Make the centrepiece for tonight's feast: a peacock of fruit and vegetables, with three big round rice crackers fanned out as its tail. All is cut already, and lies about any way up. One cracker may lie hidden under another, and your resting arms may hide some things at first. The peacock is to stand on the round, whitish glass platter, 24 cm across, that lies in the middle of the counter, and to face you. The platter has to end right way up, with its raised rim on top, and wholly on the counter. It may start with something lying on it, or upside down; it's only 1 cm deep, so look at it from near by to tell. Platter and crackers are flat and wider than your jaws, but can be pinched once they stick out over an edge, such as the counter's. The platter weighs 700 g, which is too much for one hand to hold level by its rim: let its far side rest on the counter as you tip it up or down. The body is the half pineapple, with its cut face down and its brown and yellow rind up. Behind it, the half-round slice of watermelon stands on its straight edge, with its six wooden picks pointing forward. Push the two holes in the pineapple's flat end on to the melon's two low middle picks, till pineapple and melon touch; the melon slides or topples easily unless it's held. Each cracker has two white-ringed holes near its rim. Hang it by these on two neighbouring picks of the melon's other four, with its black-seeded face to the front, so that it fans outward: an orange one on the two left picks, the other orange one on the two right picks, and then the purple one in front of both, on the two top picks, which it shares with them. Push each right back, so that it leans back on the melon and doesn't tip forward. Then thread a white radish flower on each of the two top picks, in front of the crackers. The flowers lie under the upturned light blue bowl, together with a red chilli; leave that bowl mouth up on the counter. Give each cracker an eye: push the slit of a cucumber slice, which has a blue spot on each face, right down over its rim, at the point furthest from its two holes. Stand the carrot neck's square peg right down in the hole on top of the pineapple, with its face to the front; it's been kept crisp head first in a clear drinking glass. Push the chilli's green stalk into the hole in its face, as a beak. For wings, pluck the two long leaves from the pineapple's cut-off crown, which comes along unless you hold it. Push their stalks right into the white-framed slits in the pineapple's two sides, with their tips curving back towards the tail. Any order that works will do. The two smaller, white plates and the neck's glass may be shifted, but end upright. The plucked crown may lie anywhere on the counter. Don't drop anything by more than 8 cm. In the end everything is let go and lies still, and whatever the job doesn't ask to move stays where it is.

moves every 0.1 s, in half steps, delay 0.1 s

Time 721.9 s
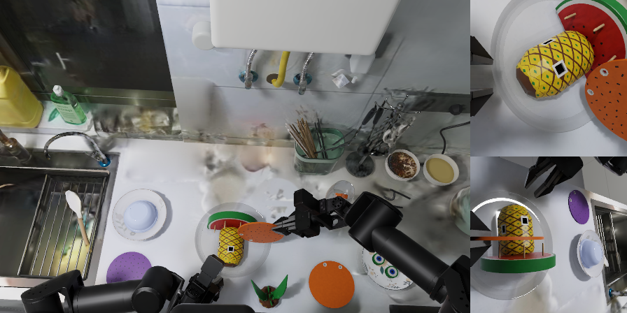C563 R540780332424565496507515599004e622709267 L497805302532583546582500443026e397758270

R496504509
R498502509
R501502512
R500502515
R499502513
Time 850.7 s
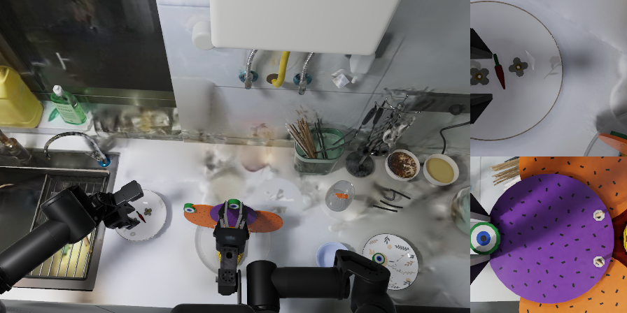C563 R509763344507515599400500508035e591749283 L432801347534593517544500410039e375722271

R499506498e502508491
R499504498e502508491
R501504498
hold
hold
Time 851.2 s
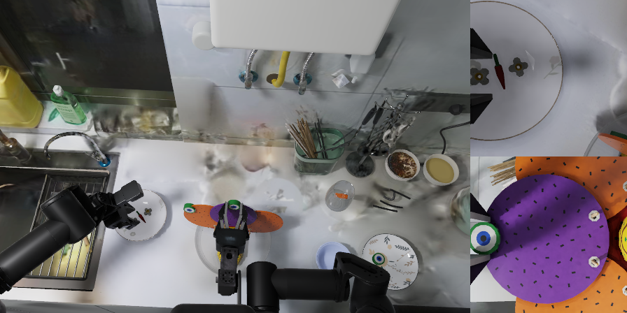C563 R510764344507516599400500508035e591750281 L432801347534593517544500410039e375722271

hold
R499502498498500501514
R500502500498500501508
R500500500500500500506
hold
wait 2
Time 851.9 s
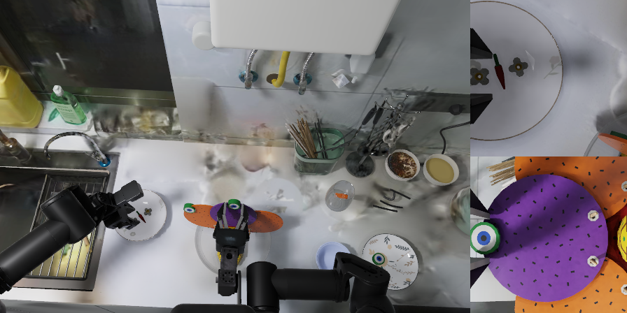C563 R509764344507516598400500508042e591750281 L432801347534593517544500410039e375722271

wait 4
R498496469492498502500
R496492441486494504500
R496492447488494503500
R501500473478492504495e515506479
R501504487469488506495e524496483
R510494491467490509492
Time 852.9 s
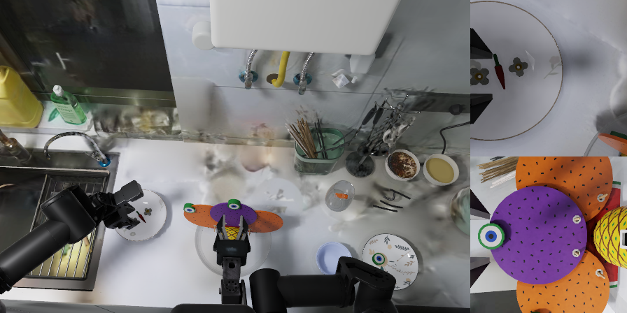C563 R509764335501532595400498502040e594750279 L432801347534593517544500410039e375722271

R516494490467488509494
R523490485469488508493
R530490480469488508495
R536490472467488509493
R543492468469490506495
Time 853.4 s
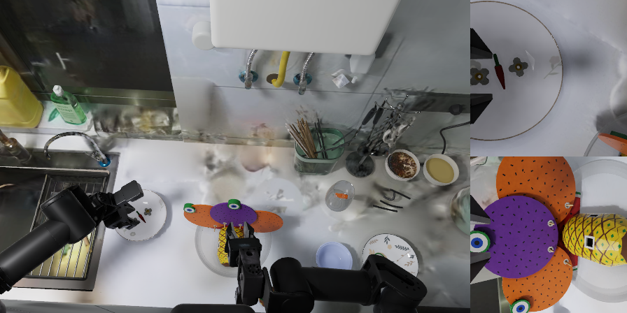C563 R513765329486561578401489492030e605740276 L432801347534593517544500410039e375722271

R546490465469488506494
R548492462469488508500
R554490463471490506500
R556494456469490506500
R557498458469490506500
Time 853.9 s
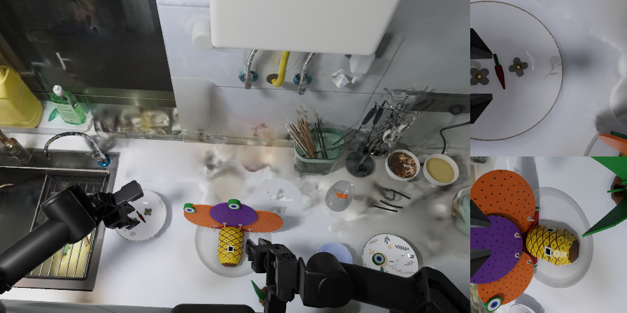C563 R525765316473581551404477485024e620724264 L432801347534593517544500410039e375722271

R558506462470490504500
R538502479482496503500
R536514480483496505500
R540528462475490507500
R540526473478496502500
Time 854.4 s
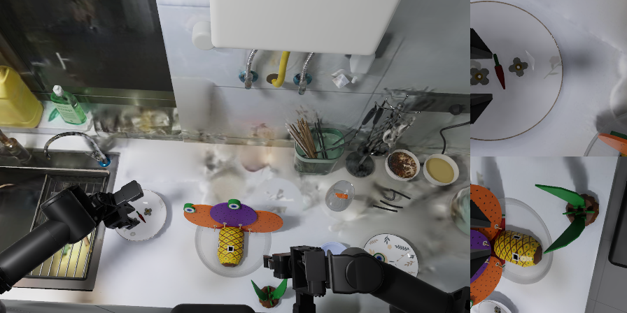C563 R535768306464589528407468483024e627713253 L432801347534593517544500410039e375722271

R534534472478496504500
R534544466476492504500
R539546467476494502500
R521528480486496502500
R518524483488498503500
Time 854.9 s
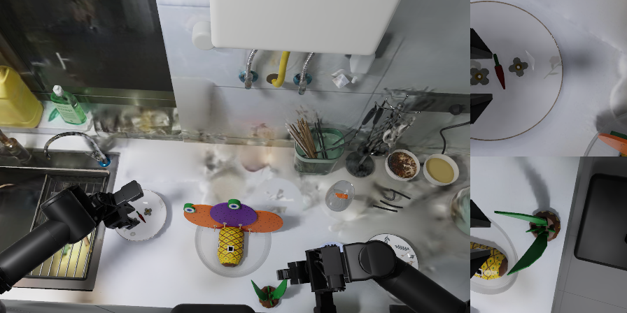C563 R544776299461592508409462484024e628711248 L432801347534593517544500410039e375722271

R518524481488496503500
R521526484488498501500
R515520486490498503500
R511518489492498502500
R508514490492498500500
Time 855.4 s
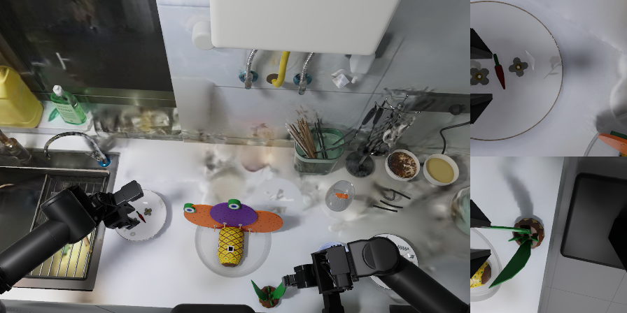C563 R548782295458591499410459484024e628712248 L432801347534593517544500410039e375722271

R506512492494498500500
R504510493
R506510492496498501500
R506510492494498502500
R505508495
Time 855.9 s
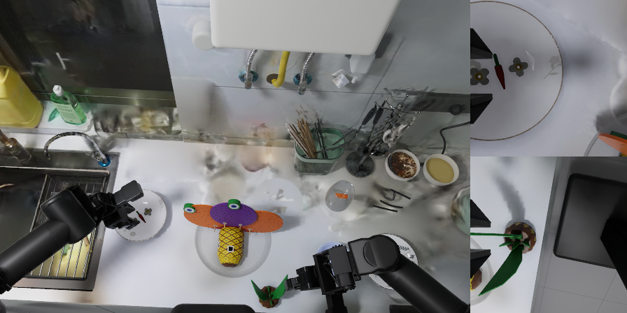C563 R550784293458591495411458484024e628712248 L432801347534593517544500410039e375722271

R503504495
R501502496
hold
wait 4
L499512498
L498524499
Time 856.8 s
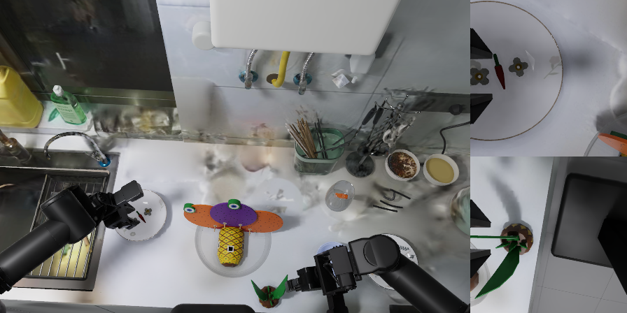C563 R550785292458590494411457485024e628713248 L432802347534592517544500410039e375723271

L498528499
L499522498
L502518499
L502516499
L502514499
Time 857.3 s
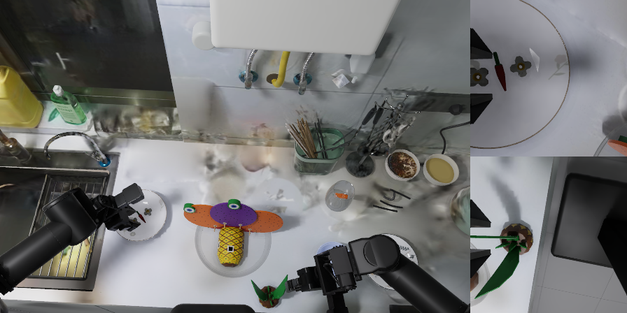C563 R550785292458590493411457485024e628713248 L431807347534592517544500410039e376724271

L500514500
L500514500
L499514498
L499508498
L502504499498500501461
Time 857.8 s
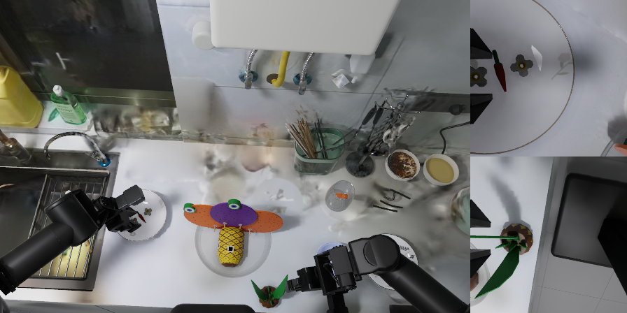C563 R550785292458590493411457485024e628713248 L431810347534592517544500410039e376725271

L502502501499500502461
L501500502501502502475
L500500500500502500480
L502500499500500500480
L500500500500500500480
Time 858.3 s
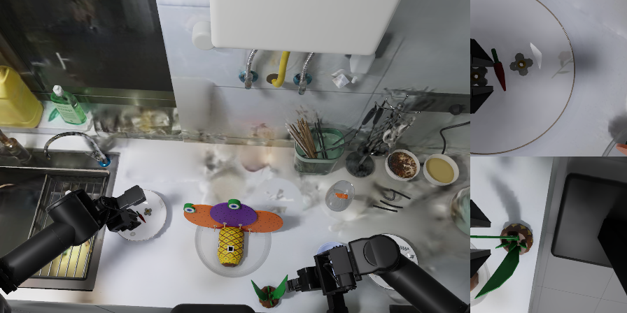C563 R550785292458590493411457485024e628713248 L432810347534593516543500410022e377725272

hold
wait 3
L500458500503504503490
L500418500506508507490
L506430507516516512490
L510466506521524517490
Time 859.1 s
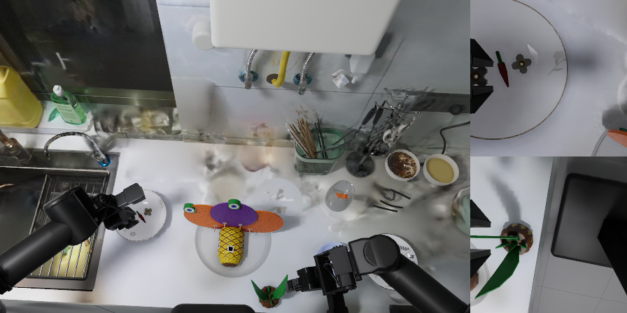C563 R550785292458590493411457485024e628713248 L431801347531594517539504408022e375722271

L515492494518528520490
L514496492518528520490
L522496490518526520490
L526496489518526520490
L540494487518528520490
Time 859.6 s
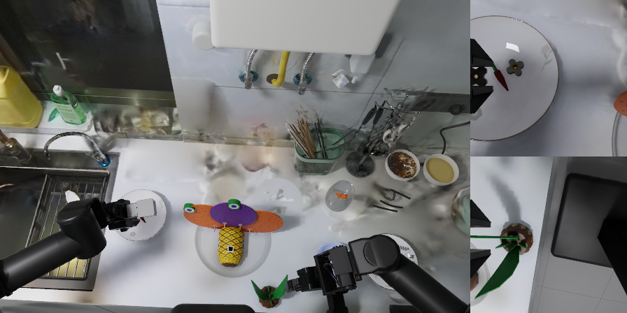C563 R550785292458590493411457485024e628713248 L434798347518594529514527405022e375721271

L549492483518528520490
L563490479517528518490
L568488477517528518490
L572488476515526519490
L574488476515524517490e537524546
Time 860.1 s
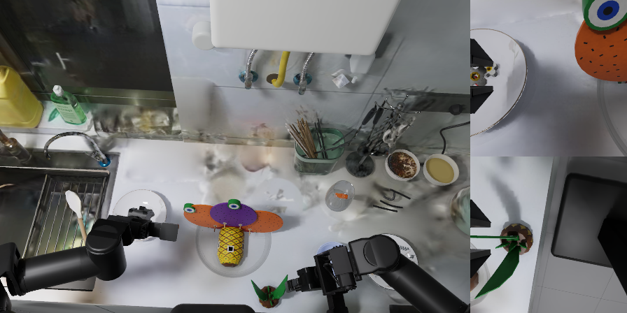C563 R550785292458590493411457485024e628713248 L447795343508590542485543411022e379724277

L557492480511518511490e530520533
L556496477509518512490
L563490479512522515490
L557490480509520512490
L554490483510518514490
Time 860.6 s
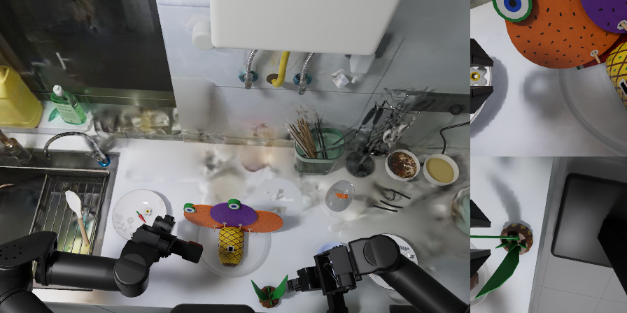C563 R550785292458590493411457485024e628713248 L462792339505586552464550421022e389726289

L564486483515520517490
L555490483512518513490e561496550
L553490482512520513490e566494544
L559494480513520517490
L552492486512518513490
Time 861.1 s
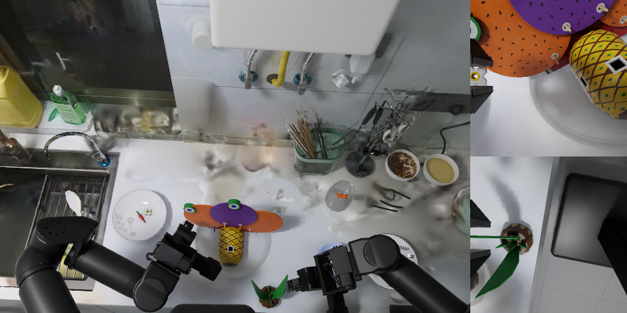C563 R550785292458590493411457485024e628713248 L476788335503580560446552434022e405724302

L548496487512518515490
L558488484515522519490
L547492489511516511490e549508514
L540492493514516513490e535514505
L542494489514518515490
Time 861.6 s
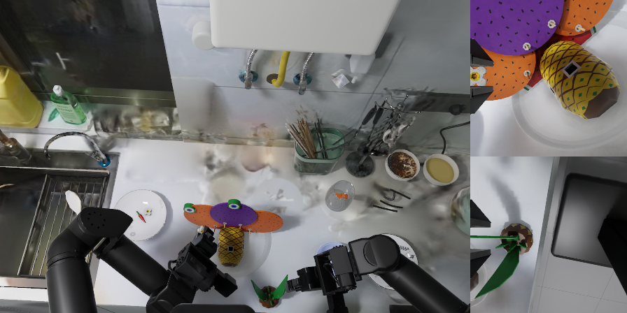C563 R550785292458590493411457485024e628713248 L489786331504572569429551451022e422725309

L537494490511516511490
L529494494511516511490e505518497
L528494495512518513490e494524491
L523498494509514512490
L515496496506508507490
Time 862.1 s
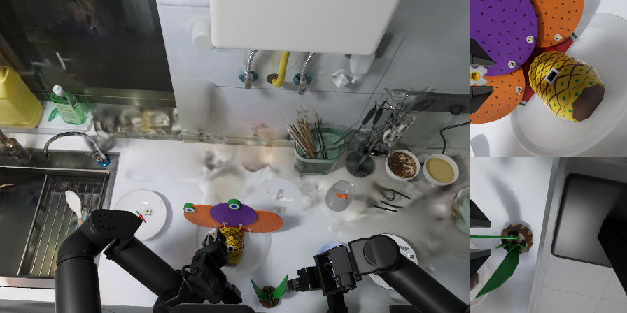C563 R550785292458590493411457485024e628713248 L497784329507565576417545468022e426728310

L514496496508512508490e487518491
L514496498511516511490e483518490
L511498495509514510490
L510496497506510507490
L507498496511516511490
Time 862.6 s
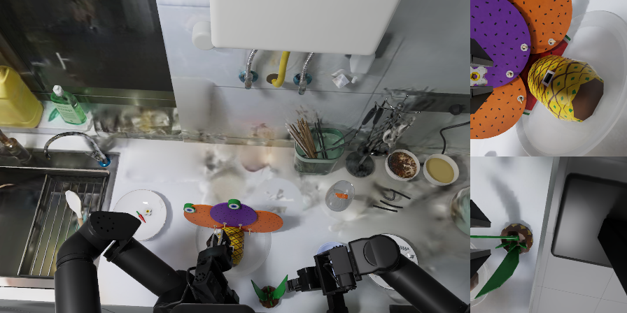C563 R550785292458590493411457485024e628713248 L500784328510559580410540482022e425730309

L511496495517524516490e486500495
L511498495518526520490e482500496
L508498498518524520490
L506498498509514512490
hold
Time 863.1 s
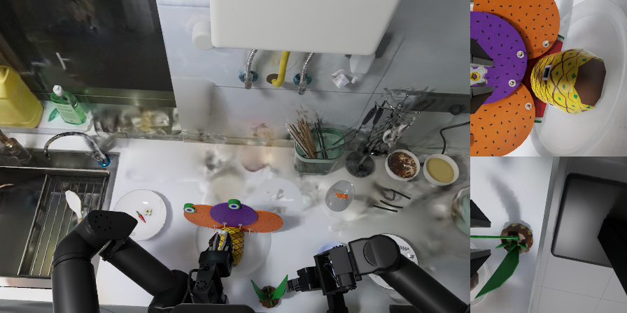C563 R550785292458590493411457485024e628713248 L503783328517549585404526504022e424728309

L503498497
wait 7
L501520504
L500538508
L498544507
L497536505e487536483
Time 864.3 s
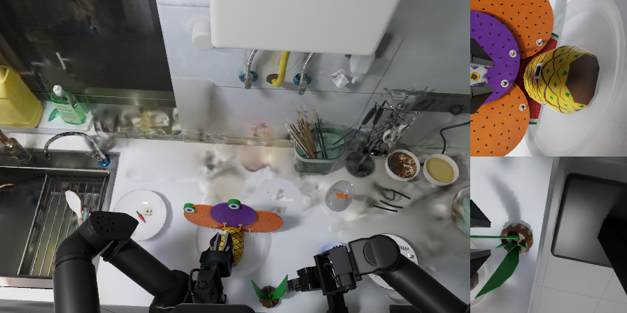C563 R550785292458590493411457485024e628713248 L503787329518549585404526506022e424730309

L499528504502500499490e483534482
L495522505
L497516505
L498510509
L499508511
